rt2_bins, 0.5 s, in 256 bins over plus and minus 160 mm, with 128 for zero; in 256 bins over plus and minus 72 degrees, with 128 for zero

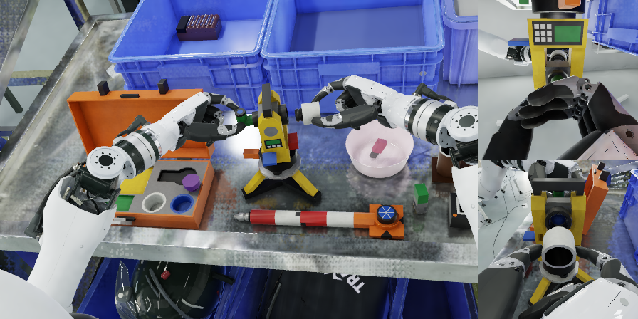R 600 -131 164, -10 96 -25, 100 10 0, 32, tips 14 99 191, 12 160 201, -3 112 149, -21 118 147, -39 122 154. L 590 -13 169, 9 -99 6, 100 9 0, 16, tips 74 114 179, 67 157 184, 66 116 142, 83 113 134, 100 129 128. Camera 3 -176 721, 66 21 -72, 10 -98 -19

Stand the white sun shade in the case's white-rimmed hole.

0 127 127 127 128 128 128 255 128 128 128 128 128 128 128 128 128 128 128 128 128 128 128 128 128 128 128 128 128 255 128 128 128 128 128 128 128 128 128 128 128 128 128 128 128
